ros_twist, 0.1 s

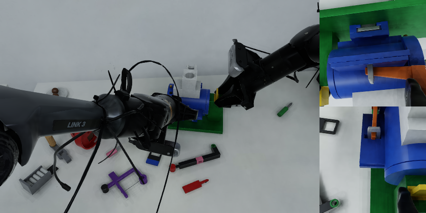R 459 -106 86, 12 70 -70, 99 -17 0, 30. L 426 22 100, 74 -18 -64, 29 95 6, 12. Camera -12 20 547, 69 4 -72, 0 -100 -5

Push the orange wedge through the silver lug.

right_twist: {linear: {x: 0.000, y: 0.000, z: 0.000}, angular: {x: 0.00, y: 0.00, z: 0.00}}
right_gripper: {position: 0.000}
left_twist: {linear: {x: 0.005, y: -0.009, z: -0.004}, angular: {x: 0.01, y: -0.03, z: 0.01}}
left_gripper: {position: 0.000}
